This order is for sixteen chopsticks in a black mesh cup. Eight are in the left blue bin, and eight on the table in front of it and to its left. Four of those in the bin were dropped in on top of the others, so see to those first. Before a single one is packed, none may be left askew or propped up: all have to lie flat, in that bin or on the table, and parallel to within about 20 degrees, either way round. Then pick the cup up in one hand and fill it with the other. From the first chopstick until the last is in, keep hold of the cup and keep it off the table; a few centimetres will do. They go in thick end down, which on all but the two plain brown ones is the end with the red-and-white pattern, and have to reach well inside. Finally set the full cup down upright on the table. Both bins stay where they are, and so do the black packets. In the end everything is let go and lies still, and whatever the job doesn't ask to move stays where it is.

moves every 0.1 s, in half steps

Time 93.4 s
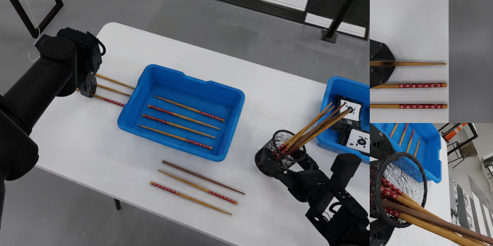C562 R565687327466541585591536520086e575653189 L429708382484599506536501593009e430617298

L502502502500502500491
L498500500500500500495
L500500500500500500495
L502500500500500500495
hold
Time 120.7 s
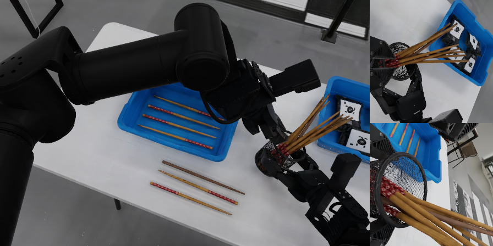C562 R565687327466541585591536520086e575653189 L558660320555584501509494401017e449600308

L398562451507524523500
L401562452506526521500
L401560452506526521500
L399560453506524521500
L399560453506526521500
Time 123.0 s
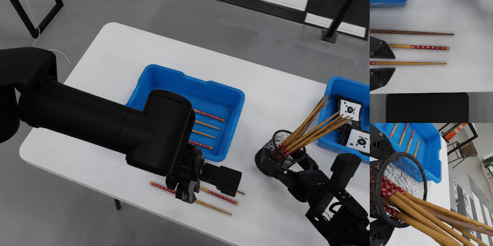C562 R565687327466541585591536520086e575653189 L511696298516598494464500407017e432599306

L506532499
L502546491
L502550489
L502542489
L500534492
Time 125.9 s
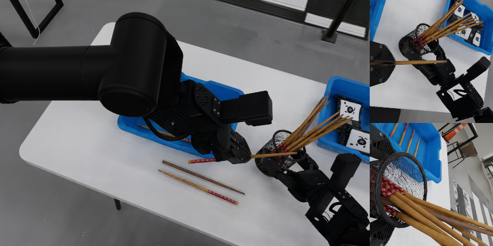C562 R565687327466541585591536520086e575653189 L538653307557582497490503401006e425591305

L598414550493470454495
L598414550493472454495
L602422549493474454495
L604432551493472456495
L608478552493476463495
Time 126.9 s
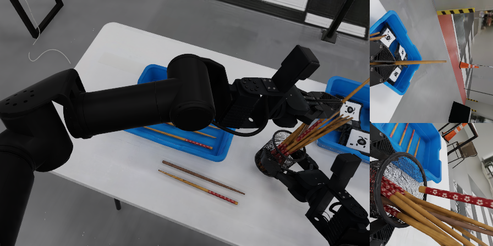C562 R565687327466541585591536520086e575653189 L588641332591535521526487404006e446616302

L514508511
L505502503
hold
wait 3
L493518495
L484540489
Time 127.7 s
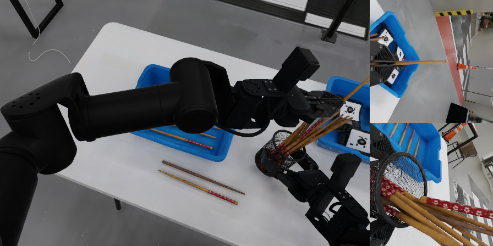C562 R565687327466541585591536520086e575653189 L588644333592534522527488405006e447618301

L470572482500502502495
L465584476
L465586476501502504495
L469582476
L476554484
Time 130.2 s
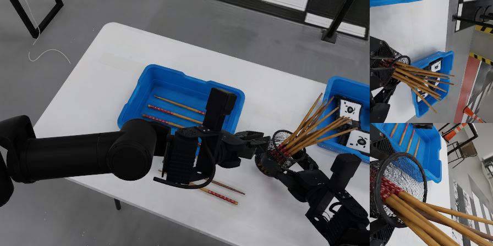C562 R565687327466541585591536520086e575653189 L551665322574555539566455440016e419626287

L435516482450450506500e484530460
L437516480450452504500e488534460
L439518480448452504500
L437518482448450504500
L439514481450450504500
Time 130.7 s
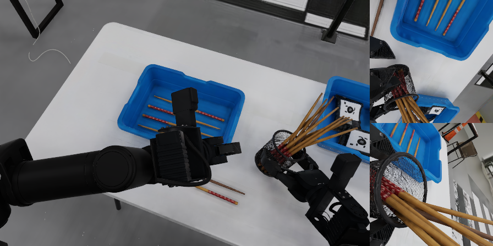C562 R565687327466541585591536520086e575653189 L533670318551578536583445501016e417633279

L437516480450450506500
L439516480450450506500
L439516480450452504500
L439516481450450504500e500500500
L438516484450450506500e495484517
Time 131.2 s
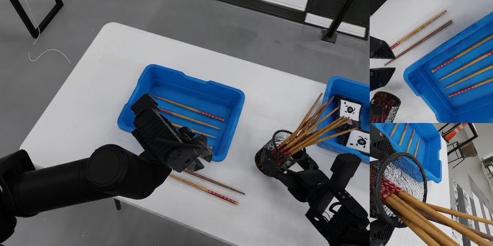C562 R565687327466541585591536520086e575653189 L515675312534593513571466562016e418637275

L444530487453452507500
L449544490453450507500
L468576492458458506500
L485594499469468506500
L497578495478480504500e510506500
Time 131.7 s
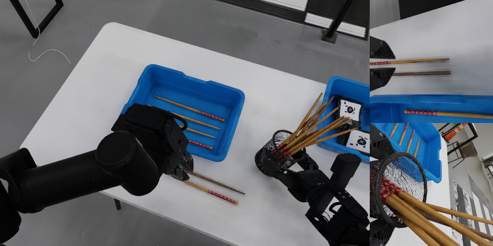C562 R565687327466541585591536520086e575653189 L507692309528595490543497590016e419637276

L500550498488488502500e500492512
L497518505
L498506502
hold
hold
L502516500
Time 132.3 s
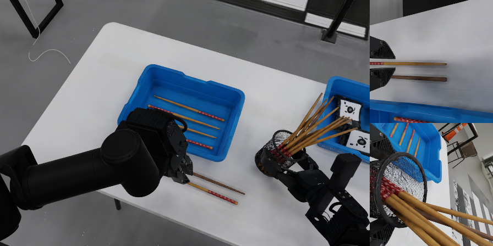C562 R565687327466541585591536520086e575653189 L507696309528595488540500592016e419636277

L506532499
L509544492
L508548488e503498504
L508540488e500494510
L504526499
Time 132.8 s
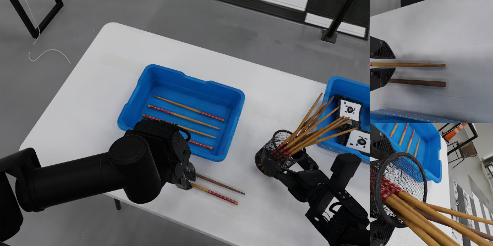C562 R565687327466541585591536520086e575653189 L509706308528595488540500592016e421637277

L504516501
L504512497
L502506498500502498484
L502504498500502500484
L498504500500498500491e498492509
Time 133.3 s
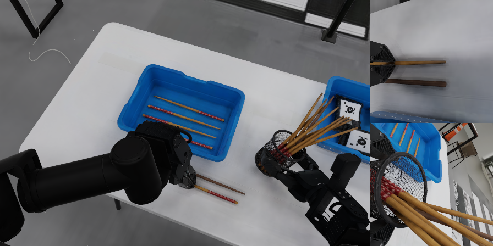C562 R565687327466541585591536520086e575653189 L510707308528595487541500591006e421637277

L498502500500498500495e498492509
L496502501500500502495
L498502500498500502495
hold
hold
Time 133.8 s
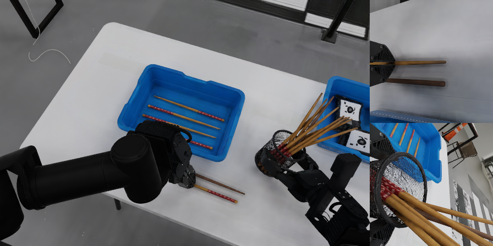C562 R565687327466541585591536520086e575653189 L509707308528595487540500592006e421636278

hold
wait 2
L500478498502502500495
L500456498
L503408504504506499495
L503374505506510499495
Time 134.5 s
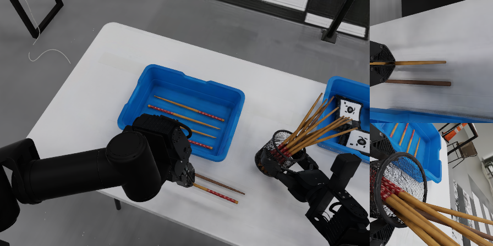C562 R565687327466541585591536520086e575653189 L509695307527595487543500590006e420632282

L511358512512514498495
L514358509512516500495e507430566
L542382514525534501495e527426574
L564404526537552503495
L577422517538560505495
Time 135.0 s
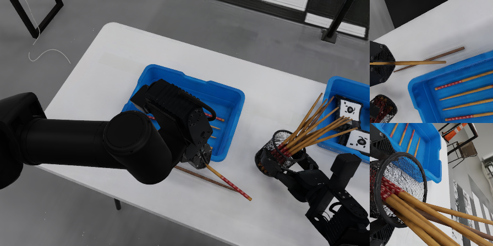C562 R565687327466541585591536520086e575653189 L516668309524597496564487576006e424619295

L578430521540560504495
L576434524540560504495
L576434524540560504495
L576434524540560504495e546424538
L576434524538560505495e543416534
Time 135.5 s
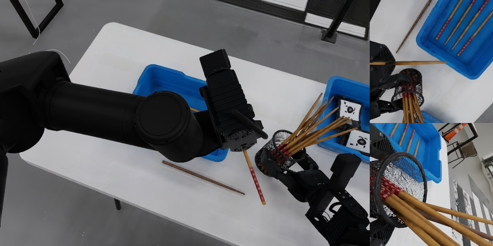C562 R565687327466541585591536520086e575653189 L538651314525595519595472515006e438603306

L574430526540558504495
L576432526540558504495
L576434524540558504495
L576432524539558502495e545412509
L578436525537558503495e548408505
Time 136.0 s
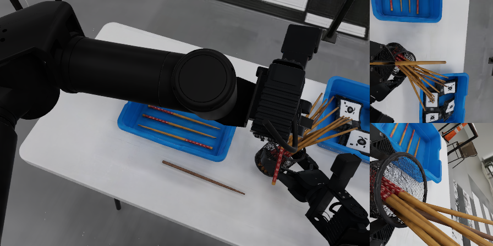C562 R565687327466541585591536520086e575653189 L557637318537587532589478459006e449587310

L578438532540556506495
L592482543538550505495
L606524552533546504495
L587554550524534506495
L572554547517524505495
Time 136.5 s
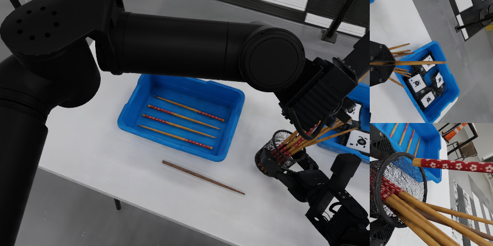C562 R565687327466541585591536520086e575653189 L583637329551577538558501419006e468577308

L547540533511514504495
L529526521505508503495
L514510509
L501502506e502510500
L500498502e498510500
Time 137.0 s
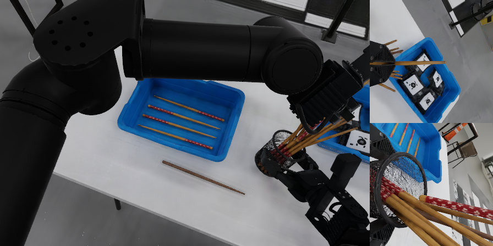C562 R565687327466541585591536520086e575653189 L589642332552576538553505416006e475578306

hold
L500496502
L500496500
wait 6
L491520496
L482542489
L468572484
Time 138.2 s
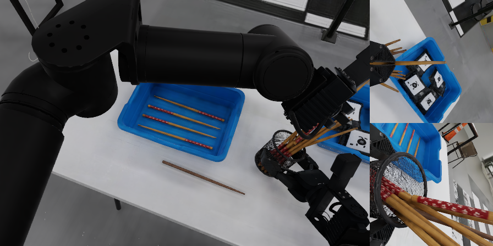C562 R565687327466541585591536520086e575653189 L587646332553576538554505416006e472582307

L461588479
L461588477500500502495
L465582476e467560500
L474560483e475548499
L483540487
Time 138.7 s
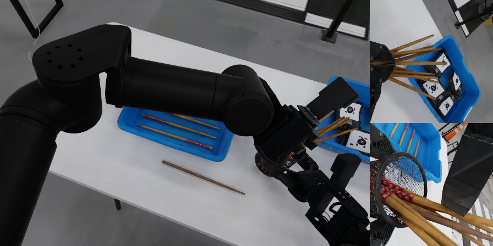C562 R565687327466541585591536520086e575653189 L579664328552576539554506416005e465593308

L495514493500502498514
L497508496500502498512
L500506498498500500509
L500506498
L500504500
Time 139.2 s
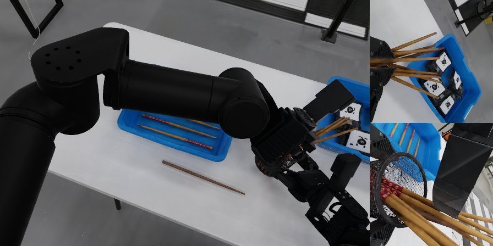C562 R565687327466541585591536520086e575653189 L579665327553576538553505416016e464594308

hold
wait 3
L488486490500502502500
L476470482
L446462472498518513500
L419466461497532525500
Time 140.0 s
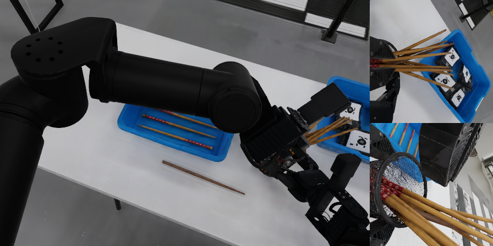C562 R565687327466541585591536520086e575653189 L570662321550581531544507411016e460590309

L411488471498542533500
L411518473497548537500
L406532480498548539500e502468500
L408532479498548539500e508476498
L411532475496548540500
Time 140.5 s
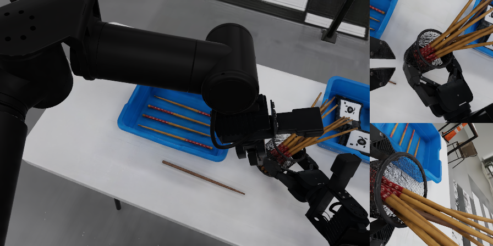C562 R565687327466541585591536520086e575653189 L545669313527596509497510401016e458580310

L413534472496550540500
L426564476497544535500
L441592481498538531500
L462602485496524523500
L482600491498514513500
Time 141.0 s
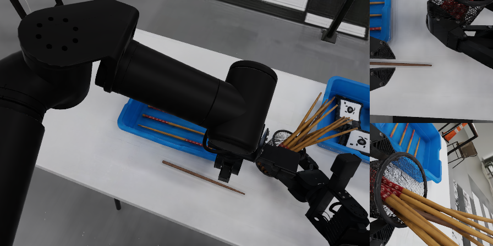C562 R565687327466541585591536520086e575653189 L531688308503600501463502407016e466580309

L494572499499506506500
L495546495
L502518500
L500506500
hold
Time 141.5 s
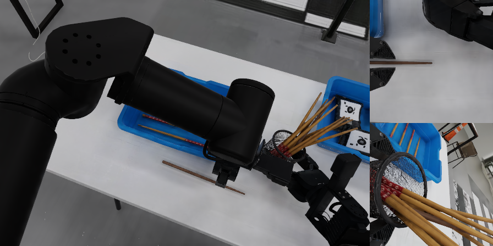C562 R565687327466541585591536520086e575653189 L530696308500600500462500408016e469585308

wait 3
L502516500
L504532499
L501544496
L501548496
L499540496
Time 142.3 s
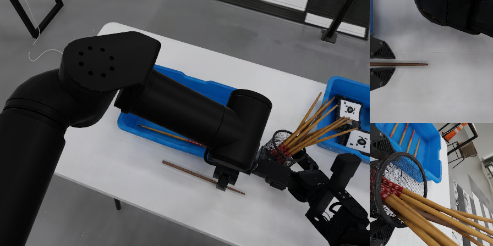C562 R565687327466541585591536520086e575653189 L531705308501600501462501408016e471590307

L499532496e499536494
L500520500e495530497
L499512494
L500504500498500500484
L502500500500500500484
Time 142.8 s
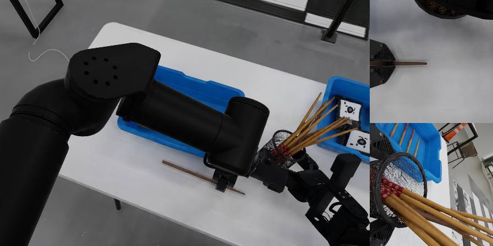C562 R565687327466541585591536520086e575653189 L531709308500600500462501408008e471594306

L500500500500500500491
L500500498500500500495
L502500498500500500495
L500500498500500500495
L500478498
L502454498
L507406507501498496495
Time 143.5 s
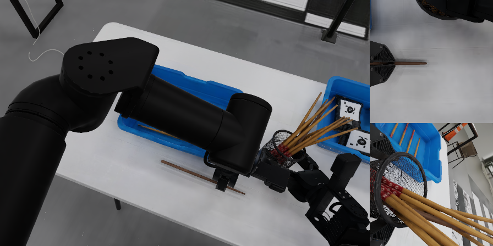C562 R565687327466541585591536520086e575653189 L530702306500600499462499408006e469591307

L507374507
L510358510503498493495
L509356506501498494495e473422505
L512356510500496492495
L518356511502496489495
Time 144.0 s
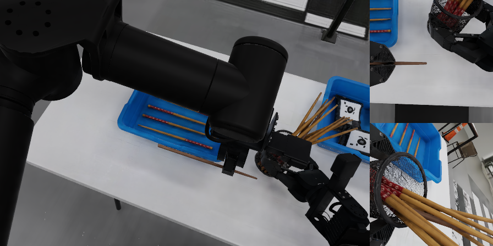C562 R565687327466541585591536520086e575653189 L532668306504600498465500406006e462574309

L548370525499484474495
L576382536495474456495
L589394546493466446495e442490503
L596402542491464445495e447504502
L593402549491462445495
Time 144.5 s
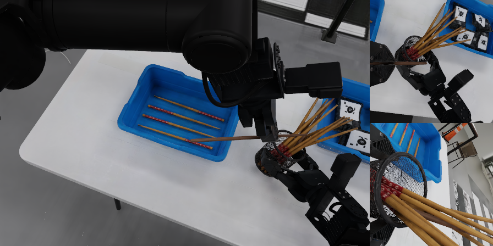C562 R565687327466541585591536520086e575653189 L553640315545589499491504400006e450569309

L594404544489464443495
L592414545489464445495
L597420546489464445495
L603472549489472455495
L607522554491478467495
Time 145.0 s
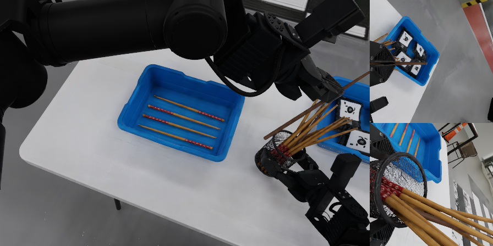C562 R565687327466541585591536520086e575653189 L580622328580559512521492402006e448581310

L592556545494484479495
L577566540495490487495e559568490
L551552529496494493495e545550491
L532532516495494495495
L514510511
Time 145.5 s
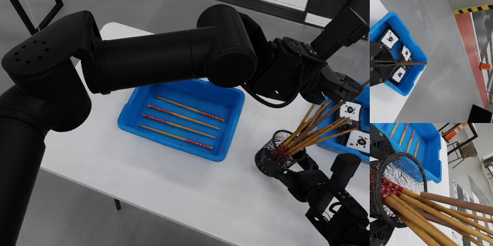C562 R565687327466541585591536520086e575653189 L595633335584552517527487405006e459594309

L505502503
L500498502
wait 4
L489520498
L480540492
L468570484500502502495
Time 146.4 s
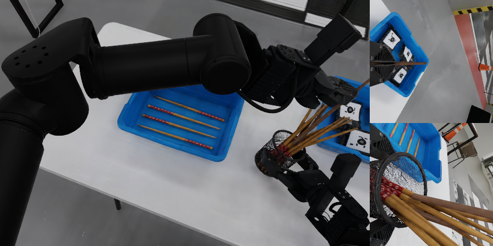C562 R565687327466541585591536520086e575653189 L593638335585551517527487405006e457597308

L463584479
L463586477
L465582476
L476558480
L483540487e484528491
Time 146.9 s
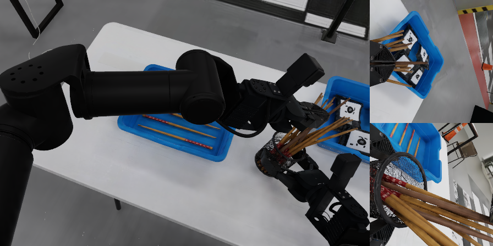C562 R565687327466541585591536520086e575653189 L585655331584551517527488404006e450605307

L492516491502502500514e491518494
L497506495500500500512
L499500496500500500509
hold
hold
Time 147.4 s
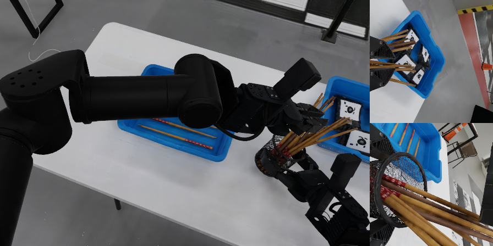C562 R565687327466541585591536520086e575653189 L585656330584551517527488404016e448607306

hold
hold
L479492498496496501500
L460480494494490501500
L429484502484470503500
L409494504472454503500
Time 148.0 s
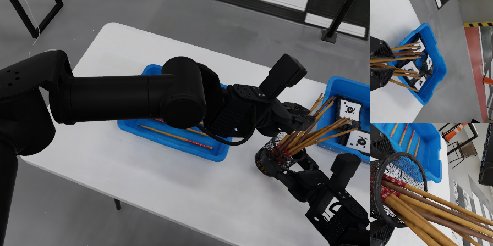C562 R565687327466541585591536520086e575653189 L576653331581554524538483409016e441607306

L406516508466448505500
L413526513464446505500
L415532515464444505500
L416532517466442505500e469544469
L417532514464444505500e476544470
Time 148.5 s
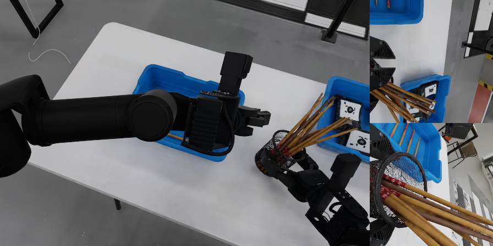C562 R565687327466541585591536520086e575653189 L551660336559568543579463450016e429614299

L417534512462444505500
L416530519464442505500
L417530514466442505500
L415532515467442507500
L417532514464442505500
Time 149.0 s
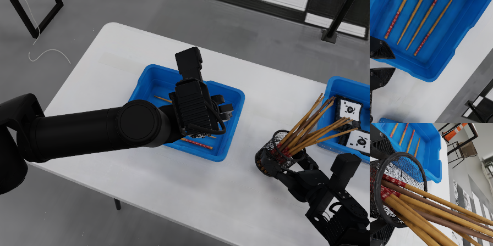C562 R565687327466541585591536520086e575653189 L526669340528587540591463518016e425621294

L418530518464442505500
L416530521465442507500
L418530520467442507500
L418530520466440505500e498468521
L420538520464440505500e498454529
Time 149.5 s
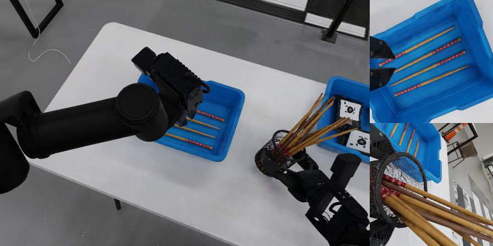C562 R565687327466541585591536520086e575653189 L504678344506598516567484573016e426621295

L420538528469442508500
L446562517473450509500
L473582505475456507500e543508510
L491570498482472504500e536504509
L493540505493484504500
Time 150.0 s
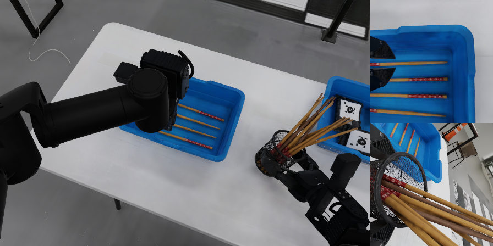C562 R565687327466541585591536520086e575653189 L494693346499600496536504593016e432619298

L499516504496492501500
L502504502
hold
hold
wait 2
L500516502
